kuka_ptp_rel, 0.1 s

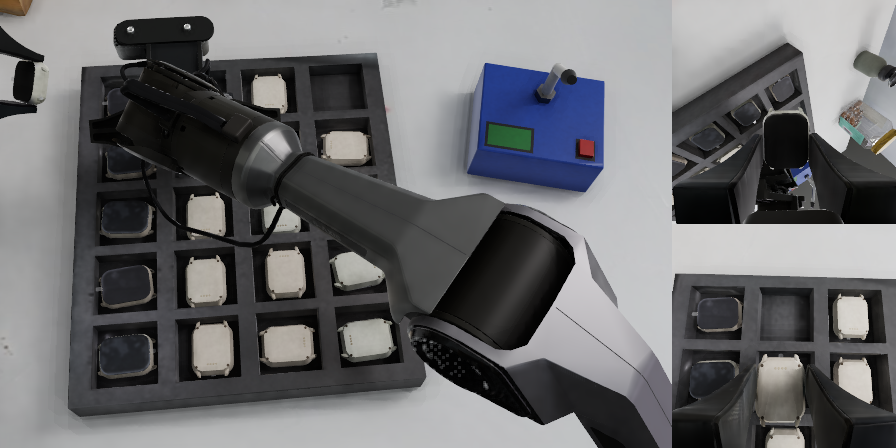R joints 38 136 -115 -26 56 60, 386 105 80, 50 7 -87, 10 -99 -2, 37. L joints 18 98 -65 -45 53 -36, 385 246 155, 38 -51 -78, 84 -16 52, 37. Camera -10 0 724, 41 -5 -91, -1 -100 5

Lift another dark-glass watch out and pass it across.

R: GRIP(26.4)
L: PTP_REL {A1 0.04, A2 0.11, A3 -0.05, A4 -0.02, A5 0.00, A6 0.08}
L: GRIP(26.2)
